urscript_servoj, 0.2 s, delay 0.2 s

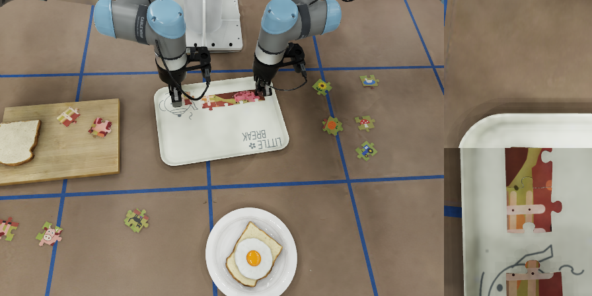R joints 21 -55 100 -94 105 -21, 333 -94 49, 0 0 -100, 100 9 0, 44. L joints -20 -114 -104 -96 -103 -174, 303 164 17, 0 0 -100, 99 11 0, 0. Camera 852 -40 828, -41 8 -91, 8 100 5
servoj([0.3710, -0.9619, 1.7508, -1.6354, 1.8260, -0.3611]) # right
rq_move(128) # right
servoj([-0.3543, -1.9917, -1.8152, -1.6721, -1.8058, -3.0288]) # left
rq_move(255) # left

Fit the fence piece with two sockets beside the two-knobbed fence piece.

servoj([0.3658, -0.9520, 1.7411, -1.6348, 1.8225, -0.3635]) # right
rq_move(157) # right
